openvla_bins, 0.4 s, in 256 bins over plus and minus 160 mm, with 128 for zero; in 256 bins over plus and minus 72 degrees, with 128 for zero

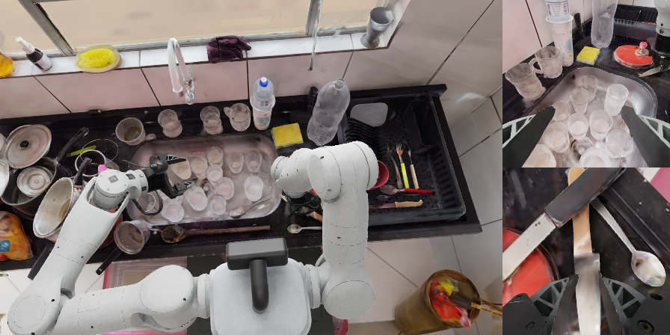R 186 147 1184, 27 51 82, -57 77 -28, 27. L -199 6 1068, 70 -22 68, 54 78 -30, 82. Camera 1182, -1 -35 -94

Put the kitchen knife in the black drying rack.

88 127 121 131 124 129 0 128 128 128 128 128 128 254
